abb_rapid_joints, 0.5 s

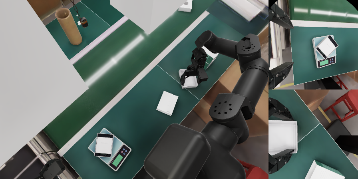R joints -46 -83 82 -67 27 -64 40, 194 -498 10, -26 22 -94, 66 75 0, 93. L joints -109 89 -121 -117 19 16 -67, 340 334 160, -4 -37 -93, -100 7 2, 108. Camera 166 59 1075, 24 -25 -94, -72 -69 0
T_ROB_R: MoveAbsJ [-45.9,-82.5,82.3,-67.3,26.5,-63.7,40.2], vmax, fine, tool0;
T_ROB_R: g_MoveTo 92.7;
T_ROB_L: MoveAbsJ [-108.7,89.4,-121.4,-117.4,19.4,16.1,-66.6], vmax, fine, tool0;
T_ROB_L: g_MoveTo 107.9;

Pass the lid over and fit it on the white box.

T_ROB_R: MoveAbsJ [-49.0,-92.6,80.8,-95.3,-3.2,-30.4,71.9], vmax, fine, tool0;
T_ROB_R: g_MoveTo 89.5;
T_ROB_L: MoveAbsJ [-110.4,78.5,-117.8,-120.9,41.9,45.1,-62.8], vmax, fine, tool0;
T_ROB_L: g_MoveTo 108.0;
